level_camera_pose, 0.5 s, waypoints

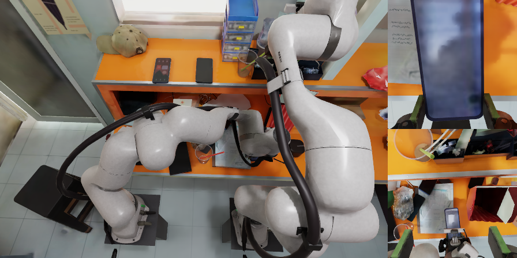R 312 556 591, 2 94 34, 100 0 -4, 91. L 311 1025 405, 0 99 15, 100 0 -1, 71. Camera 1156, -1 87 48, 100 1 0
R578639398502594534600500496091 L578756351500599515600500499071

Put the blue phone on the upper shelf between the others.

L549725365500599515600500497050
